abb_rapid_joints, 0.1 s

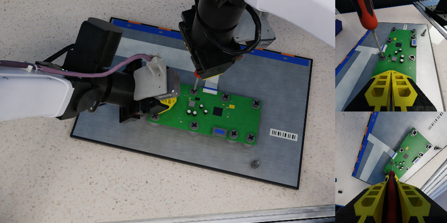R joints 38 110 101 -78 -1 114, 285 -60 154, 3 5 -100, -96 -29 -4, 18. L joints -30 108 48 10 44 45, 271 -9 44, 0 -83 -55, -100 5 -8, 0. Camera -19 31 711, 37 -5 -93, -8 -100 2
T_ROB_R: MoveAbsJ [38.2,110.0,101.3,-77.8,-0.9,113.5], vmax, fine, tool0;
T_ROB_R: g_MoveTo 18.4;
T_ROB_L: MoveAbsJ [-29.7,108.3,47.9,10.2,44.1,45.3], vmax, fine, tool0;
T_ROB_L: g_MoveTo 0.0;

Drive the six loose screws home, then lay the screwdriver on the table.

T_ROB_R: MoveAbsJ [38.3,107.9,101.0,-78.1,-0.2,114.2], vmax, fine, tool0;
T_ROB_R: g_MoveTo 0.0;
T_ROB_L: MoveAbsJ [-29.9,110.0,46.5,7.7,42.8,45.4], vmax, fine, tool0;
